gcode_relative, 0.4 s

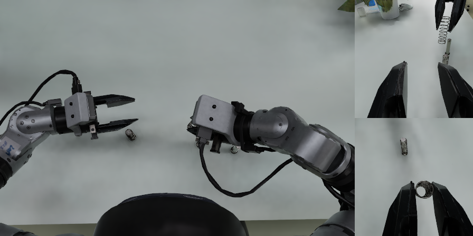R 230 -24 149, 20 71 -67, 97 -24 3, 17. L 256 94 154, 20 -96 -18, -98 -19 -11, 32. Camera 99 7 718, 24 0 -97, 0 -100 0

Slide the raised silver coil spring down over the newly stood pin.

T1 G91 G1 X-6.6 Y-18.0 Z-7.3 A-0.9 B1.1 C0.5 S0.0
T2 G91 G1 X3.4 Y5.6 Z-0.4 A1.2 B1.3 C2.7 S31.9
